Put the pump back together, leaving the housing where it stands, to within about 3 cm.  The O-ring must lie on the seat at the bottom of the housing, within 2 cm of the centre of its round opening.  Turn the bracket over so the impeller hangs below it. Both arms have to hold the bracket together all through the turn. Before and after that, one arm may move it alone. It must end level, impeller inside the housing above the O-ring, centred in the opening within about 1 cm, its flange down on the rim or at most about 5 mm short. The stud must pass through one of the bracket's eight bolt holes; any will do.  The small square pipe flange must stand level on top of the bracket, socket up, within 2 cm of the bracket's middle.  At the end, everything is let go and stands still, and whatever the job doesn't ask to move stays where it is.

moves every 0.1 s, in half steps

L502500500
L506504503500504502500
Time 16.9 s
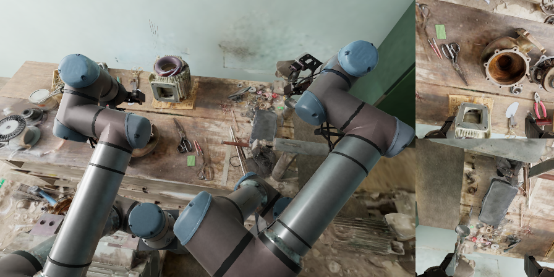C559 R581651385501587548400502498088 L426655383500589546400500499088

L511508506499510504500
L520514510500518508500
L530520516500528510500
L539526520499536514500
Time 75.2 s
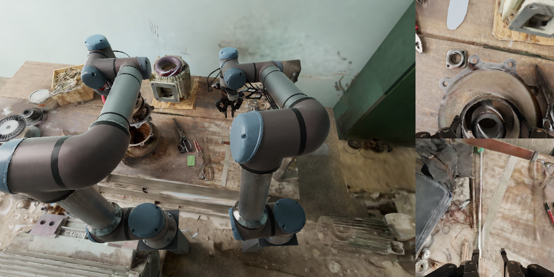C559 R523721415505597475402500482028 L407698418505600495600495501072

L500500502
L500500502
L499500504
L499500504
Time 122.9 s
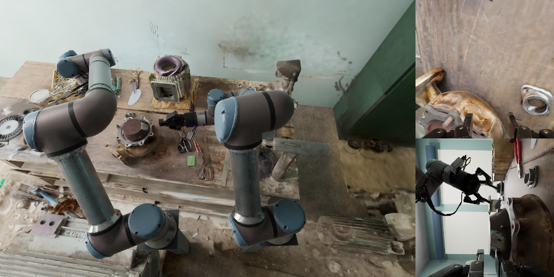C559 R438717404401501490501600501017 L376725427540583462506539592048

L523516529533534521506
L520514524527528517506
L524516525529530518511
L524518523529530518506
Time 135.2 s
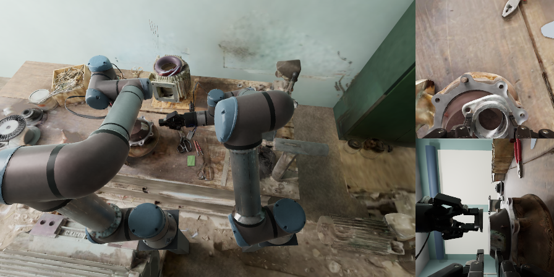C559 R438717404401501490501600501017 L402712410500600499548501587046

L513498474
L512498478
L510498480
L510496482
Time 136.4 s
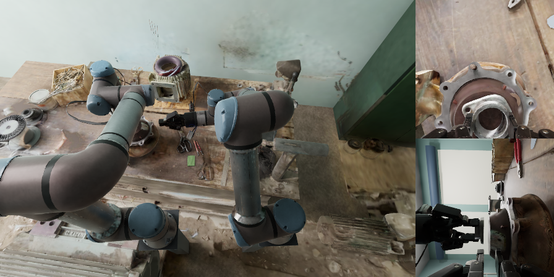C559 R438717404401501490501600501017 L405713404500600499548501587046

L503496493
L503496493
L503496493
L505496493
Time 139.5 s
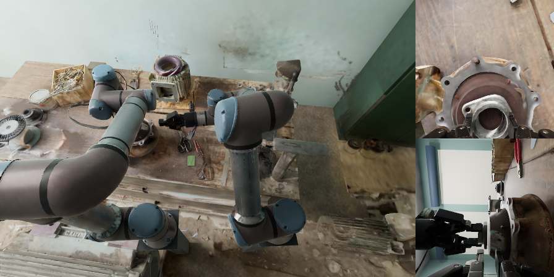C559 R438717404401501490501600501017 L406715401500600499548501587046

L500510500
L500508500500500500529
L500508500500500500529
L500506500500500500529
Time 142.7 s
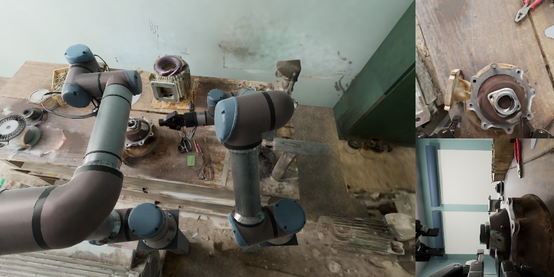C559 R438717404401501490501600501017 L400689394500600499548501587075

hold
hold
hold
hold
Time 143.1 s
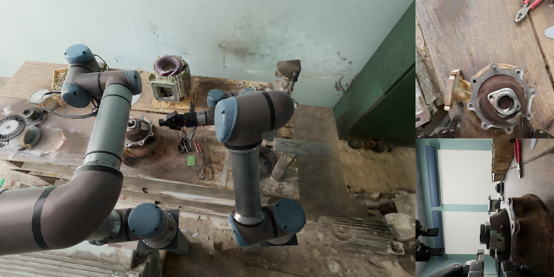C559 R438717404401501490501600501017 L400688394500600499548500587075

hold
hold
hold
hold
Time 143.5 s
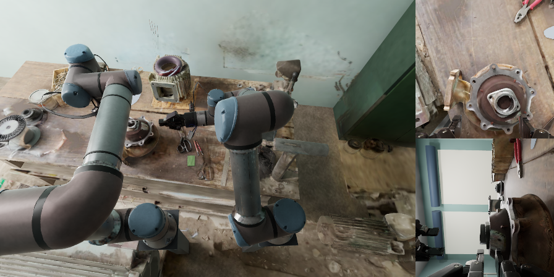C559 R438717404401501490501600501017 L400688394500600500548500587075

hold
hold
hold
hold
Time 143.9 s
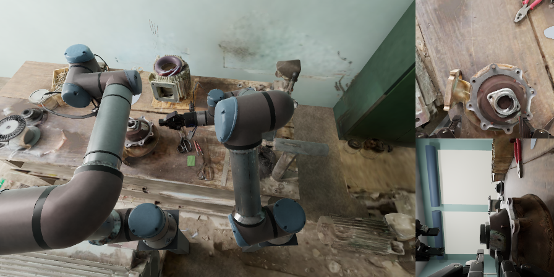C559 R438717404401501490501600501017 L400689394500600500548500587075

done
